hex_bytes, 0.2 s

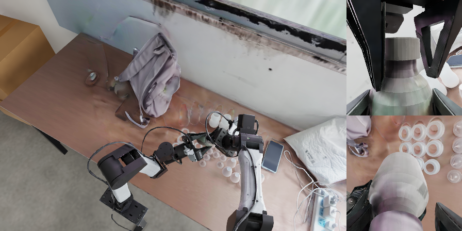R 165 855 397, -47 78 42, 70 61 -36, 57. L 138 872 407, 92 -13 36, 36 61 -70, 58. Camera 1078, 0 85 52, 100 0 0

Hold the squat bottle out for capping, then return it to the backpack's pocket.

7FE8058047F380180968380080A7FE7DC800801D0E
